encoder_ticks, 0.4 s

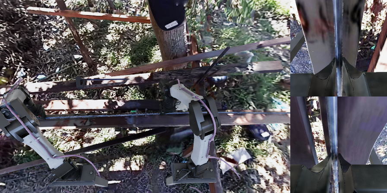R joints 19 114 82 -63 1 108, 325 -161 791, -8 -4 -100, -100 -2 8, 11. L joints 39 124 92 -55 -11 -53, 309 562 772, -7 18 -98, 100 3 -7, 11. Camera -96 -25 1648, 53 -4 -84, -2 -100 3
2269,3345,2977,1335,2058,3280,11,2487,3454,3096,1419,1923,1450,11

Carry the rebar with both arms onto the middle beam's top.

2262,3328,3100,1239,2066,3281,0,2479,3431,3229,1302,1922,1425,0
